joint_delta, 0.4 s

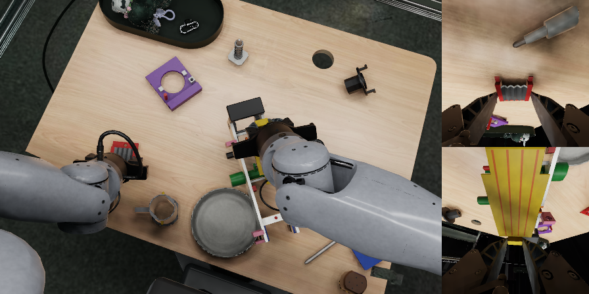R joints -38 -57 -7 -107 -92 -19 50, 383 44 152, 53 35 -77, -56 83 0, 24. L joints 53 -25 18 -105 81 19 -43, 268 303 18, 49 12 -87, -24 97 0, 55. Camera 93 23 937, 27 9 -96, 33 -95 0

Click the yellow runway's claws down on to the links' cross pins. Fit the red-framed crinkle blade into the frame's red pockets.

R492479490524481512487476 L500500500500500500500460
